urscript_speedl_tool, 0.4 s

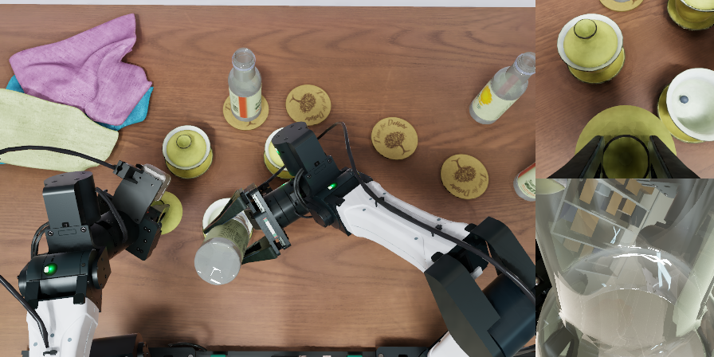R -56 735 160, -85 18 -49, 52 43 -74, 60. L -166 750 223, 35 74 58, 86 0 -51, 27. Camera 913, 2 94 34, 100 -2 0

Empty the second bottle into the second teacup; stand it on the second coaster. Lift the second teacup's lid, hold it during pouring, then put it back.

speedl(in_tool([-0.001, -0.008, -0.001, 0.00, -0.01, 0.08]), a=5) # right
rq_move(119) # right
speedl(in_tool([0.000, 0.000, 0.000, 0.00, 0.00, 0.00]), a=5) # left
rq_move(213) # left
